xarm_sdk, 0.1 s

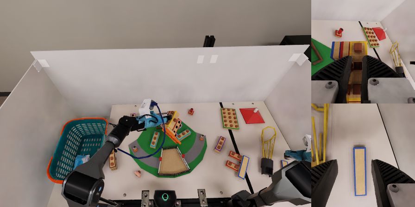R 188 -605 110, 27 -15 -95, -35 -94 5, 49. L 367 10 243, 46 -78 -43, -47 -62 63, 13. Camera -80 70 905, 63 0 -78, -2 -100 -1
right.set_servo_cartesian([187.5, -605.1, 109.8, 177.2, -18.0, -19.6])
right.set_gripper_position(450)
left.set_servo_cartesian([367.1, 10.2, 243.0, 124.1, -40.6, 6.7])
left.set_gripper_position(117)

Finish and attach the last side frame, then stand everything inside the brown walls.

right.set_servo_cartesian([178.8, -606.6, 80.0, 179.7, -15.6, -21.2])
right.set_gripper_position(458)
left.set_servo_cartesian([367.2, 9.7, 243.5, 123.8, -40.4, 6.9])
left.set_gripper_position(0)
